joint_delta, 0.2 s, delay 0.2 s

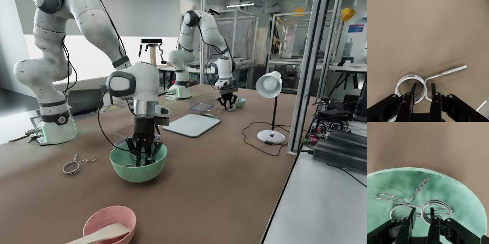R joints 19 23 -14 -126 -22 151 -83, 573 -511 55, 10 -26 -96, 94 33 1, 31. L joints -19 20 3 -138 19 162 19, 493 395 18, 10 9 -99, -79 -60 -13, 29. Camera 1078 -961 465, -55 76 -36, 81 58 -1

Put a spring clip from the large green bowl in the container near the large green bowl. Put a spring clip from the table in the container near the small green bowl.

R498499503501500498501499 L500495500497500498500501
